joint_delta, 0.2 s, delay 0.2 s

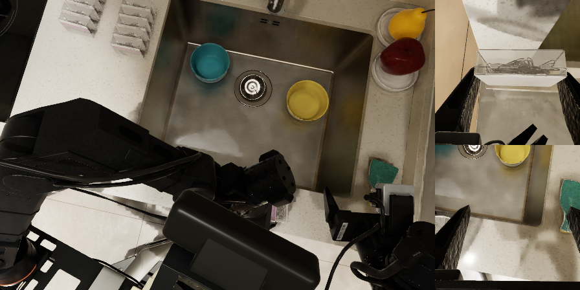R joints 33 76 -37 -21 -16 -6, 348 -179 353, 65 28 -71, 40 -92 0, 89. L joints -61 114 -76 2 13 -154, 276 -74 287, 18 -54 -82, 95 32 0, 68. Camera 241 33 903, 14 7 -99, 45 -89 0

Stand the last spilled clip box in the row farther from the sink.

R500500500500500500501 L499496501498501499487
